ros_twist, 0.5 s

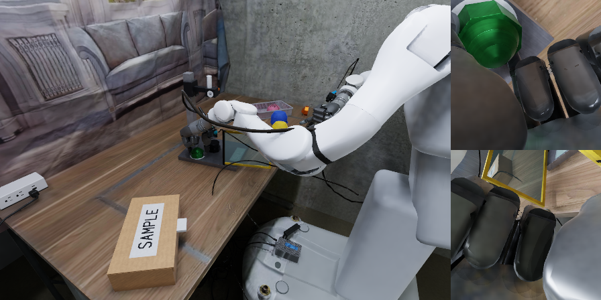R 274 -128 137, 91 33 -25, 34 -94 0, 78, tips -54 -117 236, -53 -212 236, -13 -141 136, 7 -140 130, 21 -146 122. L 625 149 36, -3 17 -98, 98 19 0, 52, tips -66 140 221, -66 204 221, -25 149 130, -6 151 126, 10 156 118. Camera 98 807 546, 44 -74 -51, -86 -51 0

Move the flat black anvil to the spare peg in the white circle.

right_twist: {linear: {x: 0.079, y: 0.020, z: 0.014}, angular: {x: 0.02, y: -0.01, z: 0.02}}
right_gripper: {position: 0.080}
right_thumb: {thumb_x: 0.000, thumb_y: 0.000, thumb_z: 0.000}
right_index: {index_x: 0.000, index_y: 0.000, index_z: 0.000}
right_middle: {middle_x: 0.000, middle_y: 0.000, middle_z: 0.000}
right_ring: {ring_x: 0.000, ring_y: 0.000, ring_z: 0.000}
right_little: {little_x: 0.000, little_y: 0.000, little_z: 0.000}
left_twist: {linear: {x: -0.002, y: 0.021, z: 0.052}, angular: {x: -0.06, y: -0.03, z: 0.01}}
left_gripper: {position: 0.008}
left_thumb: {thumb_x: 0.000, thumb_y: 0.000, thumb_z: 0.000}
left_index: {index_x: 0.000, index_y: 0.000, index_z: 0.000}
left_middle: {middle_x: 0.000, middle_y: 0.000, middle_z: 0.000}
left_ring: {ring_x: 0.000, ring_y: 0.000, ring_z: 0.000}
left_little: {little_x: 0.000, little_y: 0.000, little_z: 0.000}
